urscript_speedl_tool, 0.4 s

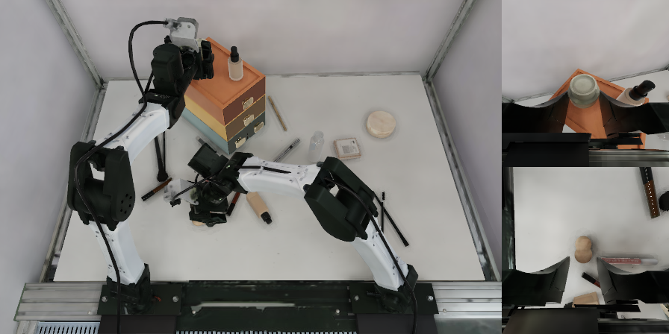R -145 905 391, -56 82 -14, -22 1 97, 57. L -155 671 748, 24 10 97, 97 0 -24, 60. Camera 949, -3 86 51, 100 3 0

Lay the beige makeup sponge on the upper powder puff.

speedl(in_tool([-0.001, 0.000, -0.003, 0.00, -0.01, 0.01]), a=5) # right
rq_move(81) # right
speedl(in_tool([0.000, 0.000, 0.000, 0.00, 0.00, 0.00]), a=5) # left
rq_move(120) # left
